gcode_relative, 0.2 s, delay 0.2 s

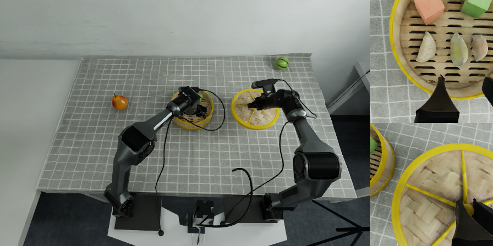R 406 -265 160, 47 13 -88, 26 -97 0, 14. L 386 32 104, 26 -1 -97, -7 -100 0, 53. Camera -114 32 942, 47 2 -88, 3 -100 -1

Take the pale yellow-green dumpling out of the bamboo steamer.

T1 G91 G1 X0.0 Y0.0 Z0.0 A0.0 B0.0 C0.0 S0.0
T2 G91 G1 X9.7 Y0.6 Z-22.6 A0.0 B-0.4 C0.5 S44.0
